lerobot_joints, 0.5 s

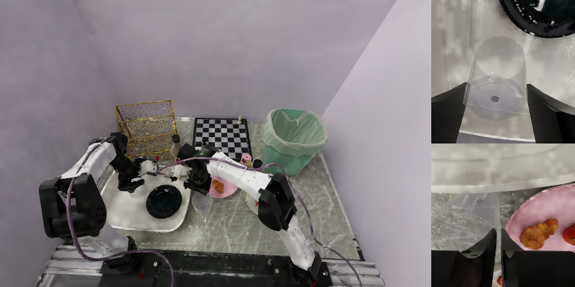R joints 54 130 119 -70 -9 -30, 255 67 83, -3 21 -98, 100 -8 -5, 5. L joints 13 95 71 -67 14 93, 283 363 85, 3 -25 -97, -99 -17 1, 72. Camera -75 20 809, 63 1 -77, 4 -100 3
{"right_j1.pos": 54.1, "right_j2.pos": 130.1, "right_j3.pos": 118.7, "right_j4.pos": -69.7, "right_j5.pos": -9.0, "right_j6.pos": -29.8, "right_grip.pos": 6, "left_j1.pos": 13.2, "left_j2.pos": 95.2, "left_j3.pos": 70.5, "left_j4.pos": -67.1, "left_j5.pos": 14.4, "left_j6.pos": 93.2, "left_grip.pos": 85}

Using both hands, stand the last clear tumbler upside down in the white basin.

{"right_j1.pos": 53.8, "right_j2.pos": 129.7, "right_j3.pos": 121.1, "right_j4.pos": -72.6, "right_j5.pos": -9.3, "right_j6.pos": -30.2, "right_grip.pos": 0, "left_j1.pos": 13.2, "left_j2.pos": 95.2, "left_j3.pos": 70.5, "left_j4.pos": -67.1, "left_j5.pos": 14.4, "left_j6.pos": 93.3, "left_grip.pos": 100}
